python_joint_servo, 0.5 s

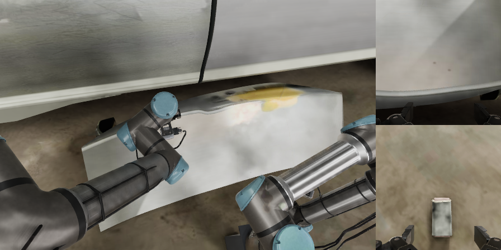R joints 19 -10 135 -224 -102 -124, 180 -637 140, -15 -21 -97, -79 62 -1, 88. L joints 34 -64 107 -141 -75 -61, 510 -42 501, 29 3 -96, -10 99 0, 87. Camera 74 -6 1432, 39 -14 -91, -16 -98 8
right.servo_j([0.337, -0.174, 2.362, -3.914, -1.785, -2.157])
right.gripper.move(0.088)
left.servo_j([0.595, -1.118, 1.866, -2.468, -1.309, -1.058])
left.gripper.move(0.087)

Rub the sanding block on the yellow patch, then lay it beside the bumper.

right.servo_j([0.341, -0.184, 2.372, -3.912, -1.786, -2.153])
left.gripper.move(0.088)
